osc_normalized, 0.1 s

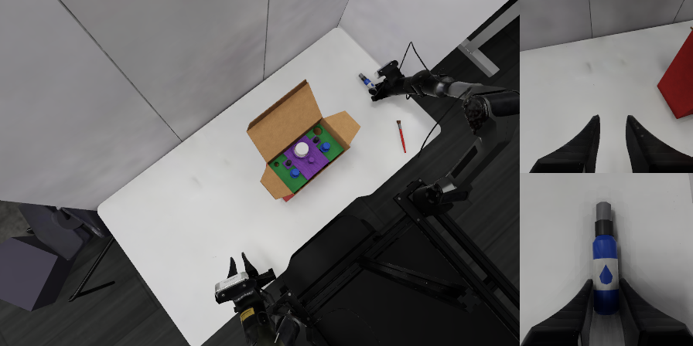R 408 -484 14, 50 -2 -86, -3 -100 0, 22. L 241 292 262, 73 -22 -64, -26 -96 2, 24. Camera 280 197 948, 15 -13 -98, -62 -78 1

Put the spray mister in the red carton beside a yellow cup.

[0.002, 0.044, 0.081, 0.010, -0.017, 0.025, 1.00, 0.007, -0.050, 0.044, -0.027, 0.018, -0.004, 0.40]
